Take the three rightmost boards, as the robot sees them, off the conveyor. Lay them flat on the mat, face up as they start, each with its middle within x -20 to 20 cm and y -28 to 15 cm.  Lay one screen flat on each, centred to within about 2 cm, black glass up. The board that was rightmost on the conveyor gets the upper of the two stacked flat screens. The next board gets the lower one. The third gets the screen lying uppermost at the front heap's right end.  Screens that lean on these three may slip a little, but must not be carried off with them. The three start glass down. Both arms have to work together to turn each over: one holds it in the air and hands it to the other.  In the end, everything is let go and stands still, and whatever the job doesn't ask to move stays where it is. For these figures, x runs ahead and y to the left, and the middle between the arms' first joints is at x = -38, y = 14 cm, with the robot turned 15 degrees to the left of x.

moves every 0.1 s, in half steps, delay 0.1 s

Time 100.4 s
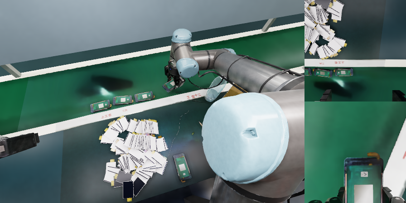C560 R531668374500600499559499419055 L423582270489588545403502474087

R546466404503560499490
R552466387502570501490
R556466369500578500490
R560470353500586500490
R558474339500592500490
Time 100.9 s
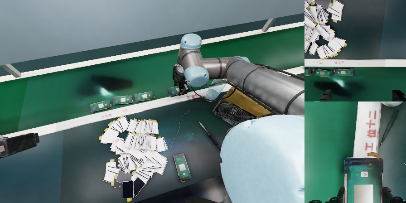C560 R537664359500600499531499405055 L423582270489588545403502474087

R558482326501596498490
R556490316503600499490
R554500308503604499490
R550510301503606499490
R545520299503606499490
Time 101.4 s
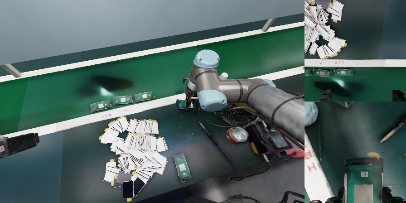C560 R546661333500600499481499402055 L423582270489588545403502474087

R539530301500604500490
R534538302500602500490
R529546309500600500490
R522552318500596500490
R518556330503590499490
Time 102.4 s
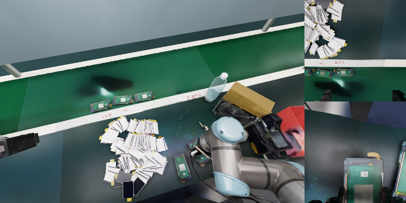C560 R554674280500600500408500460055 L423582270489588545403502474087

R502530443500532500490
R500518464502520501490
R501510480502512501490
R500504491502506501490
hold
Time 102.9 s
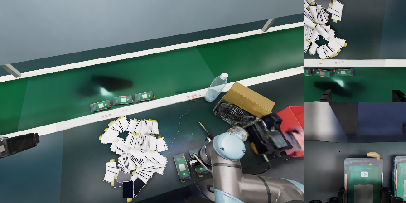C560 R554679271500600500403500475055 L423582270489588545403502474087

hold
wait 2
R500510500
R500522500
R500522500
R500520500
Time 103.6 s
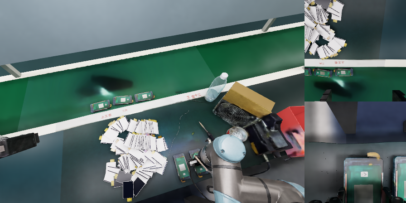C560 R554679271500600500403500476055 L423582270489588545403502474087

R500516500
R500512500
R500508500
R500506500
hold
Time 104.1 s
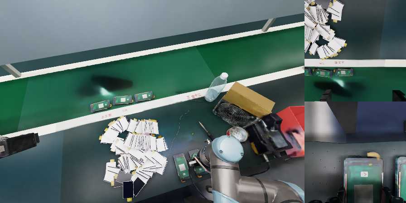C560 R554682271500600500403500476055 L423582270489588545403502474087

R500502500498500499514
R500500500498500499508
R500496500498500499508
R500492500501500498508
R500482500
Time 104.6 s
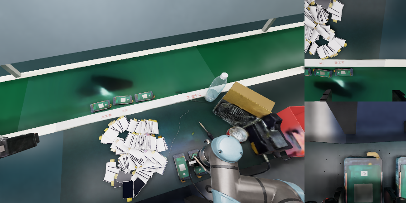C560 R554682271500600500403500476064 L423582270489588545403502474087

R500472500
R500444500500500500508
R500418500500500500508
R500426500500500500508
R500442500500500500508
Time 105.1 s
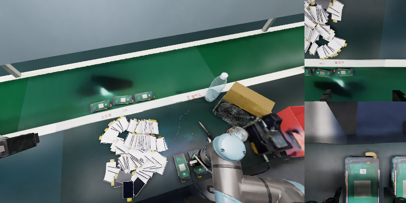C560 R554677271500600500403500476067 L423582270489588545403502474087

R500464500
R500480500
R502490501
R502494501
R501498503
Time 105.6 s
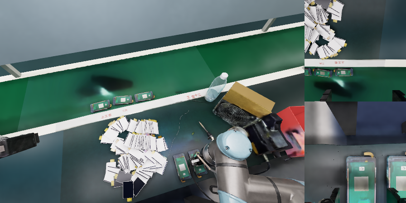C560 R554671271500600500403500476071 L423582270489588545403502474087

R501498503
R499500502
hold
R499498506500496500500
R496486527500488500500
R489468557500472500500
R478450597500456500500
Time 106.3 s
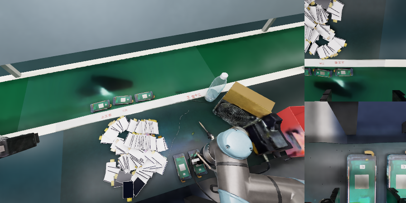C560 R554671272500600500403500476071 L423582270489588545403502474087

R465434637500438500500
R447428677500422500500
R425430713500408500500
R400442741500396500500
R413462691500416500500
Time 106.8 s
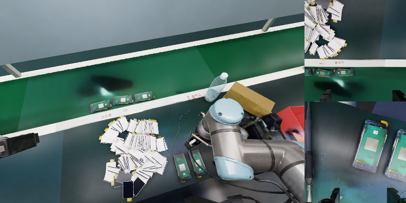C560 R548660294500600500417500445071 L423582270489588545403502474087

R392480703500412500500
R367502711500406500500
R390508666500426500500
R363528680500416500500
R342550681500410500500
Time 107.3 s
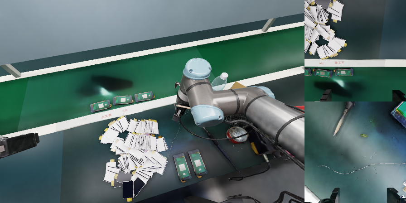C560 R533657325500600500451500413071 L423582270489588545403502474087

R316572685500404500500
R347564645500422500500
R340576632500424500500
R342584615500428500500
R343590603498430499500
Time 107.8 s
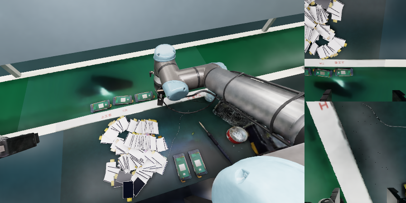C560 R510665349500600501492501400071 L423582270489588545403502474087

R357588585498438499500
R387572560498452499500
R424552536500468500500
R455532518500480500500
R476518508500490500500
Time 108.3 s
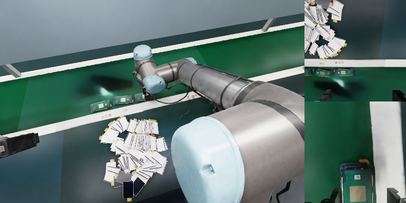C560 R491676361500600500521500402071 L423582270489588545403502474087

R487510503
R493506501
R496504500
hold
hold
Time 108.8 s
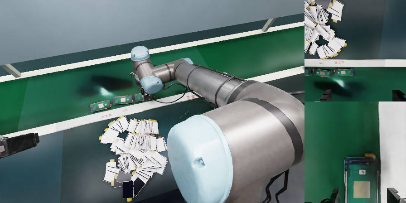C560 R489678362500600500524500403071 L423582270489588545403502474087

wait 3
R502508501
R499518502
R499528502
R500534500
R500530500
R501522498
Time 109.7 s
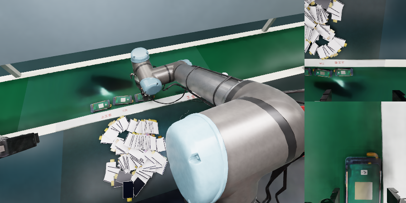C560 R488680363500600501524500403071 L423582270489588545403502474087

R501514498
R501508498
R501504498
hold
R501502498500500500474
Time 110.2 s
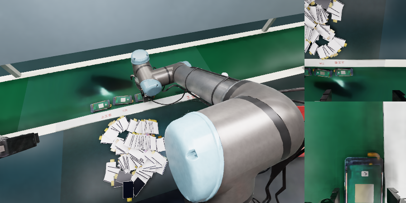C560 R488682363500600500524500403071 L423582270489588545403502474087

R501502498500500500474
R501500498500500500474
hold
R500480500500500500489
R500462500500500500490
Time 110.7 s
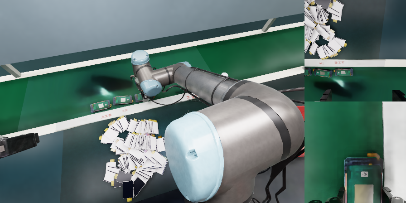C560 R488683362500600500524500403055 L423582270489588545403502474087

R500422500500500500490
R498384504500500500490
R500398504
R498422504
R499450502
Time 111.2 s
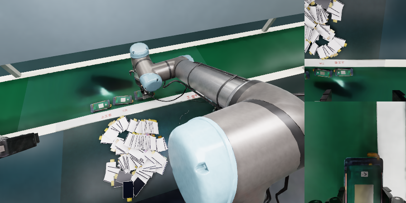C560 R488673362500600500524500403055 L423582270489588545403502474087

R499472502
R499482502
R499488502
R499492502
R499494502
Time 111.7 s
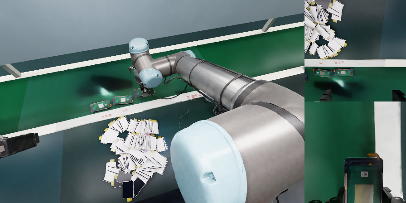C560 R488669362500600500524500403055 L423582270489588545403502474087

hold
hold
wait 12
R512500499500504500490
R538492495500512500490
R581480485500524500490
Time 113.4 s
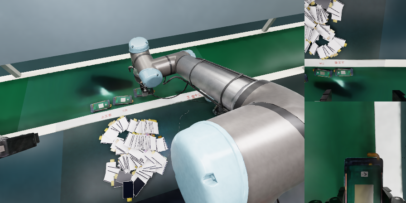C560 R489668362500600500524500403055 L423582270489588545403502474087

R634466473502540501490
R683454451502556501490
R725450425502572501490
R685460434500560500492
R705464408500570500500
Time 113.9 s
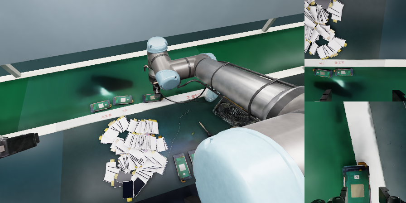C560 R509664357500600500502500400047 L423582270489588545403502474087

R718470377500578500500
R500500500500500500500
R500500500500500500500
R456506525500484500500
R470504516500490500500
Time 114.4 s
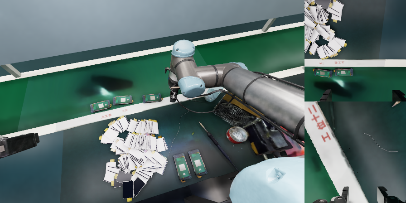C560 R527661349500600499481500402045 L423582270489588545403502474087

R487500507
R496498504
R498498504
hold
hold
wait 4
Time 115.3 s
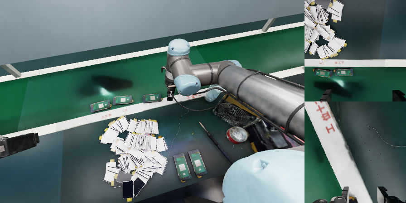C560 R524662351500600500484500401045 L423582270489588545403502474087

R489504504500496500527
R480508508500494500527
R469510513500490500527
R463512515500488500526
R460516518500488500512
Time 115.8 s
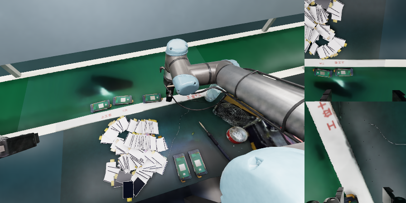C560 R522662351500600499487500401066 L423582270489588545403502474087

R460518518500488500500
R460520518500488500500
R459522520500488500500
R459522520500488500500
R459522520500488500500
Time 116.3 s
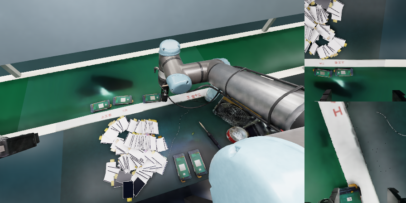C560 R517664354500600499492499400072 L423582270489588545403502474087

R459522520502488501500
R460524518502488501500
R462526517502488501500
R462526517500488500500
R465526516500488500500
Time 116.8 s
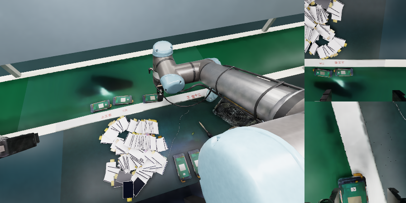C560 R510668357500600500499500400072 L423582270489588545403502474087

R469524513500488500500
R471522513500488500500
R476520513500490500500
R477518511500492500500
R482514509500492500500
